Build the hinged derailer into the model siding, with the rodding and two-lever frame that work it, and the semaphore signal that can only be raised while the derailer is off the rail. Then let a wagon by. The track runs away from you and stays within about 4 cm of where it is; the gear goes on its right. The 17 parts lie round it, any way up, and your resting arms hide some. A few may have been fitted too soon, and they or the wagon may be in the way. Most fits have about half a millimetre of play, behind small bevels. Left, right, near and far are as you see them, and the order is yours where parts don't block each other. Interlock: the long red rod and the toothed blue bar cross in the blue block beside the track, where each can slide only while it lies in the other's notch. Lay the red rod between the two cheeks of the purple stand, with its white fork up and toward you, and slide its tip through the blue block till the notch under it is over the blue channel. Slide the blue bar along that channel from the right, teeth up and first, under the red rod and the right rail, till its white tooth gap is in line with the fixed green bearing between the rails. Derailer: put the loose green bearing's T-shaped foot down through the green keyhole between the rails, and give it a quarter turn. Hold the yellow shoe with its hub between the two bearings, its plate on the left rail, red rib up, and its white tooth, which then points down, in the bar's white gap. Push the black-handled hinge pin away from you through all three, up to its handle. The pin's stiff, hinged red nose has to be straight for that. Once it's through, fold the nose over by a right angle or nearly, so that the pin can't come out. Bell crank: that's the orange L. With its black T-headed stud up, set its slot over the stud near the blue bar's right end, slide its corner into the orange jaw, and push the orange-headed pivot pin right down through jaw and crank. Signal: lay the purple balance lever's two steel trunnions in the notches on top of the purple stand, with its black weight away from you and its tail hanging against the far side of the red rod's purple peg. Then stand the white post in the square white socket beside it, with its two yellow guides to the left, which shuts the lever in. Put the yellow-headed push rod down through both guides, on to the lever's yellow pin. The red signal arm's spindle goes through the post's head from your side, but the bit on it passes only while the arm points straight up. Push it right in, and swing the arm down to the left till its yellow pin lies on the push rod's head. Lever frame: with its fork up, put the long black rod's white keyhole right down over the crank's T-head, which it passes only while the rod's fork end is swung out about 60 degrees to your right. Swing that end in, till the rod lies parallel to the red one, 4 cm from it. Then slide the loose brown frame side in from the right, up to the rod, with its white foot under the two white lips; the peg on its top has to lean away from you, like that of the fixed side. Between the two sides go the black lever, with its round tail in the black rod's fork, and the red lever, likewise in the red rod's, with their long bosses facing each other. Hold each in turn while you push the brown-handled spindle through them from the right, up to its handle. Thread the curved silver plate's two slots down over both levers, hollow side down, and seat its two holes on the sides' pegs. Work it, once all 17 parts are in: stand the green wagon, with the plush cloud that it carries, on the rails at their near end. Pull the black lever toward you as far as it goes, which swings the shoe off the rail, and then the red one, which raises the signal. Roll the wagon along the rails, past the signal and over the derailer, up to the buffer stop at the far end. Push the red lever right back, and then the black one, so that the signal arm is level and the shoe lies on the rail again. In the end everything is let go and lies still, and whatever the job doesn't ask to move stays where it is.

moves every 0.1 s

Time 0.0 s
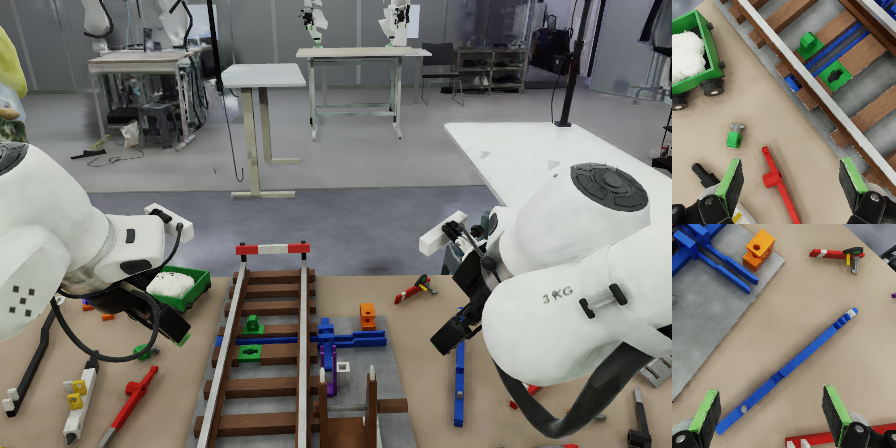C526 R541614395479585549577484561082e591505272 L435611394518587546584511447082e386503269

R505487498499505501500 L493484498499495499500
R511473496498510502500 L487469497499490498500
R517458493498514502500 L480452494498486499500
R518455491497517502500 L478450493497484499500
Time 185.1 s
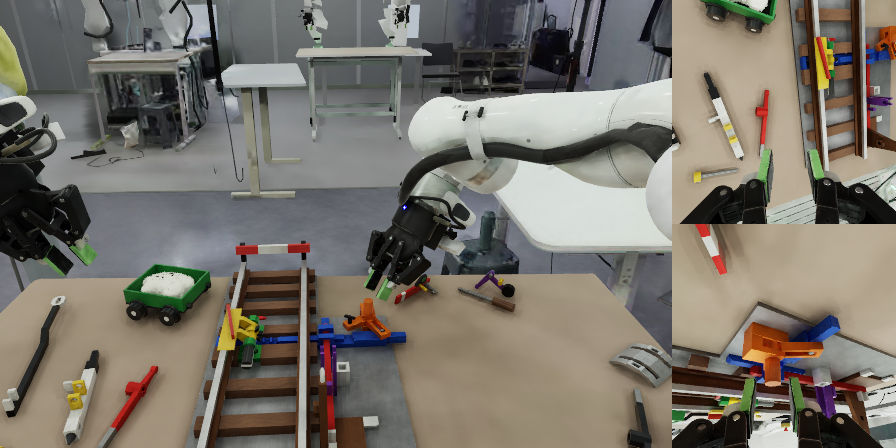C526 R513619431452581467555499416028e589542344 L413580389540589520591459499031e364508259

R505491503
R501497501
hold
hold
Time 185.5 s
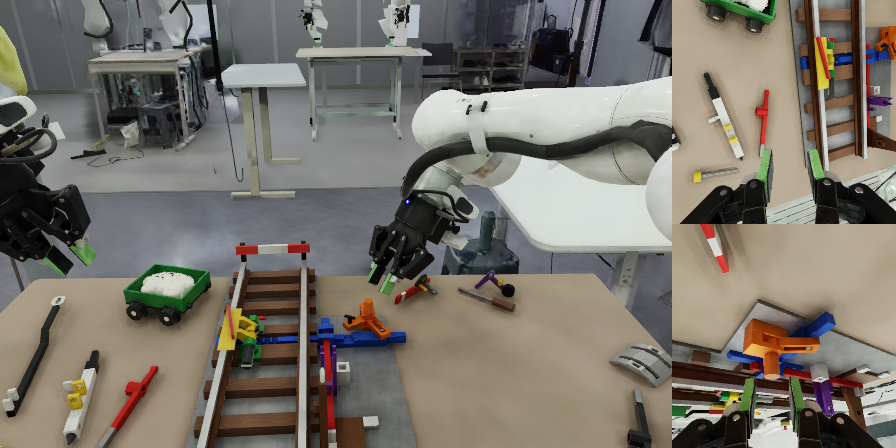C526 R514618431452581467555499417028e589541343 L413580389540589520591459499031e364508260

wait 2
R508494494504497500500 L493507506499499502494
R515487487508495501500 L486513512497498503494
R522483479511494501500 L480518517497498505500
R522484477511493502500 L481518518497498505500
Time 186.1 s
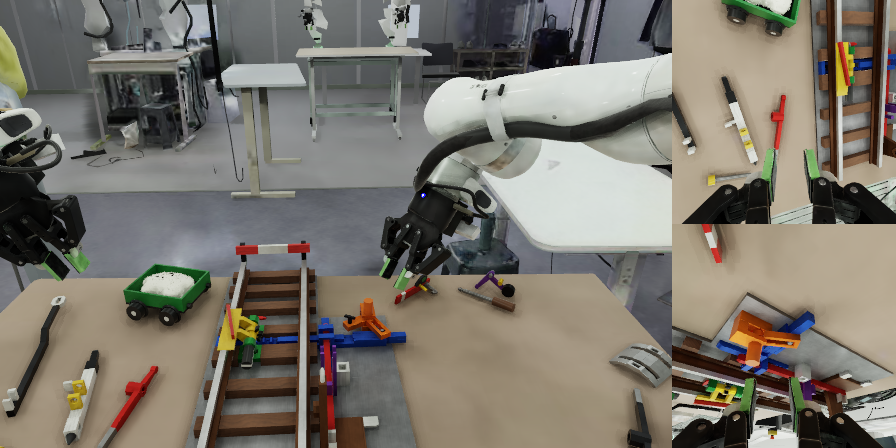C526 R521612427453584473561509422028e592531335 L407586394535592517593464502025e368506266

R521489478511493502500 L481518517497498505500
R521488480511493502500 L480518518496498505500
R522486479511493501500 L480517518497498505500
R521485478511492500500 L480517518497498505500
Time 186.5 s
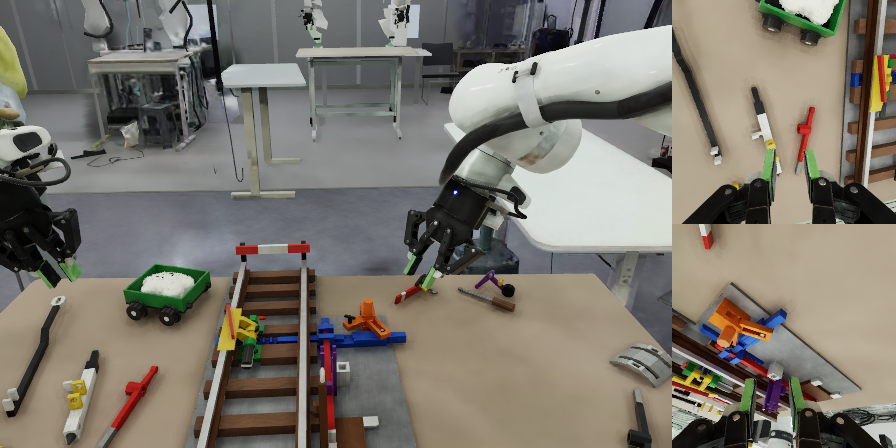C526 R530606419454587482570523432028e594518320 L399594401528595513595471507025e374504276

R521487478511492500500 L480517517497497504500
R521488479511492501500 L480518518497497505500
R522487479511493501500 L482518518497498505500
R521487479511493500500 L482518518497498505500
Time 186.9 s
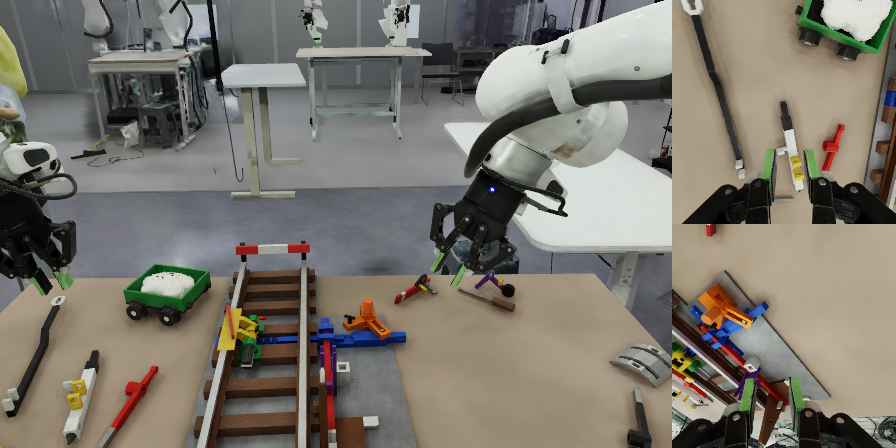C526 R539600411455589491577533445028e591510304 L390602408520597510597479512025e380504287

R521487478511492499500 L480517518497498504500
R521487479511492499500 L480517518497498504500
R522487480511492499500 L481517518497498504500
R522487479511492499500 L481518518497497505500
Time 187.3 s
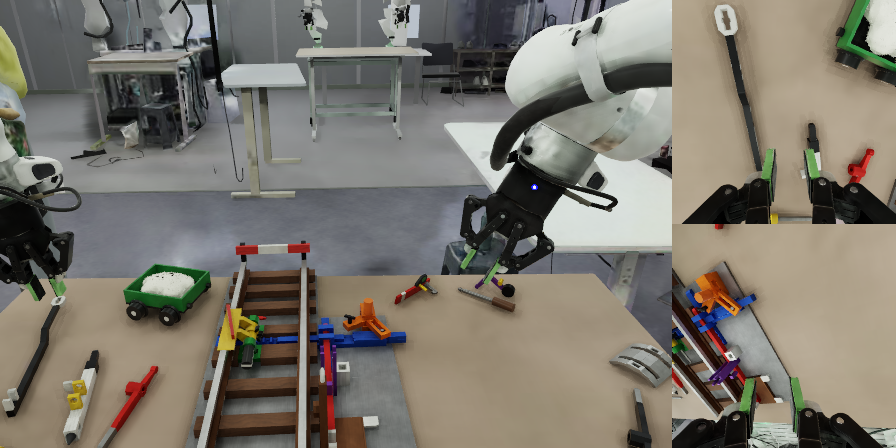C526 R548594403457590501583540461028e585506287 L382610415513599506598486516025e387506299

R521488478511492499500 L481517517497497505500
R522487479510492499500 L480517517497498505500
R522487479510492498500 L481517518497498504500
R520487480510492498500 L481517518497497504500
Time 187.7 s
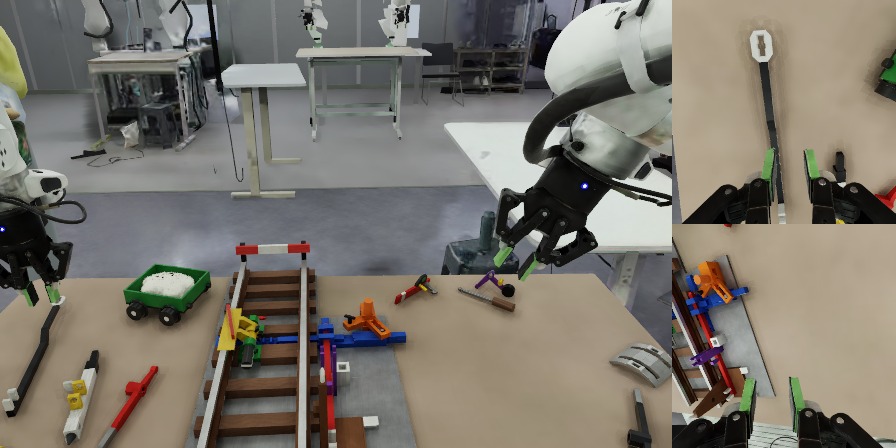C526 R558587396459591510588542478028e579506272 L373618422505600502598494521025e393511311

R512494486506496499500 L489510510498499503500
R510496488505497499500 L492507508498499502500
R511495490506495499500 L492506507499498502500
R513492487506496499500 L488509509498498502500
